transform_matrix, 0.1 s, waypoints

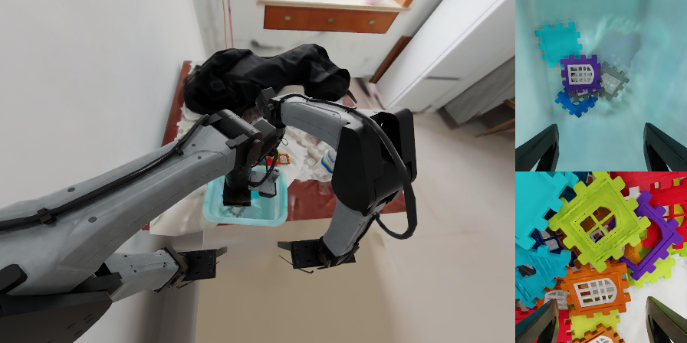R 397 -89 48, 17 3 -98, 85 -51 13, 66. L 186 34 126, -9 6 -99, -99 8 9, 66. Camera 61 4 552, 41 -7 -91, -9 -100 4
right matrix: 0.499 0.850 0.172 0.397 0.859 -0.511 0.029 -0.089 0.112 0.133 -0.985 0.048; gripper: 0.066
left matrix: -0.083 -0.992 -0.091 0.186 -0.995 0.078 0.056 0.034 -0.049 0.095 -0.994 0.126; gripper: 0.066

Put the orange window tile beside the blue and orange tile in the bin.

right matrix: 0.510 0.847 0.152 0.395 0.856 -0.517 0.008 -0.091 0.085 0.126 -0.988 0.034; gripper: 0.065
left matrix: 0.056 -0.998 -0.007 0.199 -0.997 -0.056 -0.053 0.063 0.053 0.010 -0.999 0.186
